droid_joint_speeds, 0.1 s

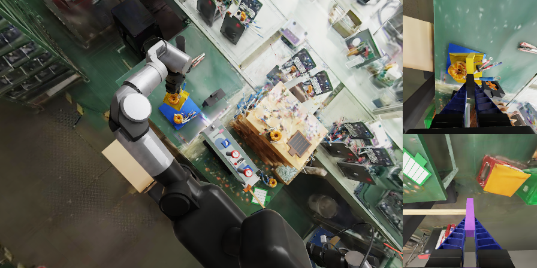R joints 81 -113 -63 -85 -112 82 -94, 184 -552 215, -27 1 -96, -8 -100 2, 18. L joints 57 112 43 -81 120 70 -2, 293 539 234, 1 -3 -100, 96 27 0, 18. Camera 75 312 1058, 18 -4 -98, 71 -68 16

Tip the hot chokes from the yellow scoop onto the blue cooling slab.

[0.05, 0.40, 0.06, -0.47, 0.20, -0.14, 0.06, 1.00, 0.17, 0.15, -0.10, 0.09, 0.15, -0.24, 0.55, 1.00]
